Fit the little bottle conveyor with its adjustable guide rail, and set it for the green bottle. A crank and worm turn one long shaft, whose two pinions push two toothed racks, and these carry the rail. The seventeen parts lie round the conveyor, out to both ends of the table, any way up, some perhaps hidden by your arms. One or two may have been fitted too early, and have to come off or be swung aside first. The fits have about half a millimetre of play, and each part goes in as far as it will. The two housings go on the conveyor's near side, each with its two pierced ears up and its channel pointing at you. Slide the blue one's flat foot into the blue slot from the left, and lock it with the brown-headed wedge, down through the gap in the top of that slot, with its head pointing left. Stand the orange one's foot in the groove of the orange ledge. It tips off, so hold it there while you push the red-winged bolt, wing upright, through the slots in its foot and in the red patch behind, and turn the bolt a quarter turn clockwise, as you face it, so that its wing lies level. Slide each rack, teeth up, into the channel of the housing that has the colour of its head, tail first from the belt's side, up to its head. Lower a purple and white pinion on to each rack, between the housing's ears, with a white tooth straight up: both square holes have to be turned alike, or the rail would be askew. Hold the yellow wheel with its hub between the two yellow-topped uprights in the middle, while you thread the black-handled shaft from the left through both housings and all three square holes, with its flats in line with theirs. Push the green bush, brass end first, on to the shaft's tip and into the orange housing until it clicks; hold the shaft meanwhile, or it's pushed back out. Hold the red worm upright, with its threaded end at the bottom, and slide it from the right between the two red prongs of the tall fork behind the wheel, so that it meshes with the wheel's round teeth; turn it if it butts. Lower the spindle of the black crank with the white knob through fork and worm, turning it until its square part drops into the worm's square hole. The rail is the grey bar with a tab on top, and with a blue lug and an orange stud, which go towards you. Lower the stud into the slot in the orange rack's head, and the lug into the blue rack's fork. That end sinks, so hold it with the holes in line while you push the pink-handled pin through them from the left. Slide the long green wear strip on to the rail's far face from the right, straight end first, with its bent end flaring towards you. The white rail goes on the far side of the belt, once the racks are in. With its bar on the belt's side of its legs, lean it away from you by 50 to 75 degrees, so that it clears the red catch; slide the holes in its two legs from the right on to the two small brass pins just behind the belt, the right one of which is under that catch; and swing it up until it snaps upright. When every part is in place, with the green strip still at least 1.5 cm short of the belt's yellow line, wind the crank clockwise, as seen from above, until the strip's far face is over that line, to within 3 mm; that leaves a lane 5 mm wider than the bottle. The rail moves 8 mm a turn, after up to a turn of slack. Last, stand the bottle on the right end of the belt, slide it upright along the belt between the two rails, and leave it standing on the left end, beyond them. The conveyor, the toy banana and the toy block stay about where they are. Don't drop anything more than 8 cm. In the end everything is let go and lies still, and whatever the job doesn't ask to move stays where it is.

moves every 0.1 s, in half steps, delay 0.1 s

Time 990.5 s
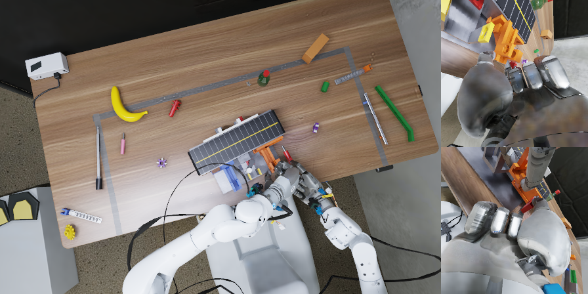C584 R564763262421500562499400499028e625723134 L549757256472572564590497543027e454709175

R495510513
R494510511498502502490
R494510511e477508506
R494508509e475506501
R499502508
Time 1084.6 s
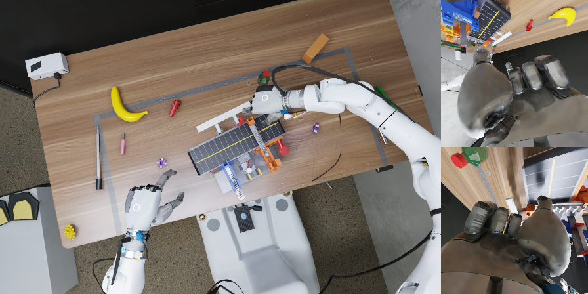C584 R533752301500600500589500454052e630673248 L468716243538583541465472589053e449691099

R500504500 L446500496497494495500
R500504500 L445498498497494495500e501508504
R500504500 L440496497498494491500
R500504498 L423494498498492491500
R500504498 L445494500499494496500
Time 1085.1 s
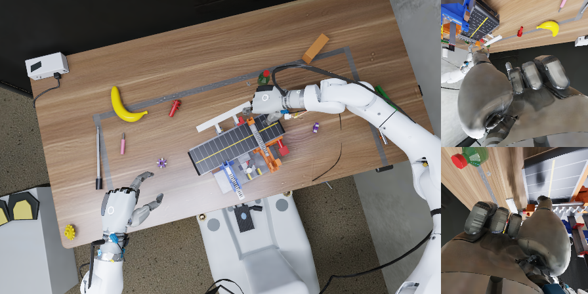C584 R534752301500600500589500454052e631673248 L453717241542582540458478588053e449692099

R500504498 L455494500499496496500
R500504498 L462494499499496496500
R500504498 L459494500498496498500
L471494501498498498500
L478494500
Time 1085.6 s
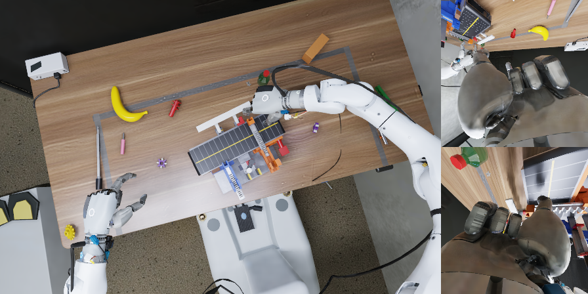C584 R534753301501600500589500454052e631673248 L441717240543581540453483586053e448692100

L482494501500498498500
L484494501
L484494501
L484494501500500498500
L484494501
